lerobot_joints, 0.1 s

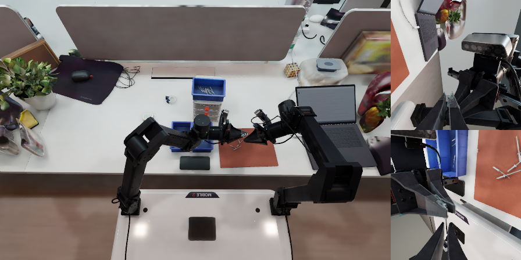R joints 2 79 61 -69 -50 4, 228 -166 177, 0 76 -65, -2 -65 -76, 8. L joints -49 116 57 57 42 -87, 258 -156 172, 0 -100 -2, 2 -2 100, 2. Camera -155 44 937, 49 0 -87, 0 -100 0
{"right_j1.pos": 2.3, "right_j2.pos": 78.6, "right_j3.pos": 61.1, "right_j4.pos": -68.6, "right_j5.pos": -49.7, "right_j6.pos": 4.0, "right_grip.pos": 9, "left_j1.pos": -48.8, "left_j2.pos": 115.8, "left_j3.pos": 57.1, "left_j4.pos": 56.8, "left_j5.pos": 41.7, "left_j6.pos": -87.0, "left_grip.pos": 3}

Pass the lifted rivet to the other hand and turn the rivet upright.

{"right_j1.pos": 0.4, "right_j2.pos": 77.8, "right_j3.pos": 60.0, "right_j4.pos": -68.7, "right_j5.pos": -50.6, "right_j6.pos": -0.3, "right_grip.pos": 25, "left_j1.pos": -48.9, "left_j2.pos": 115.7, "left_j3.pos": 57.1, "left_j4.pos": 56.3, "left_j5.pos": 41.6, "left_j6.pos": -86.8, "left_grip.pos": 0}
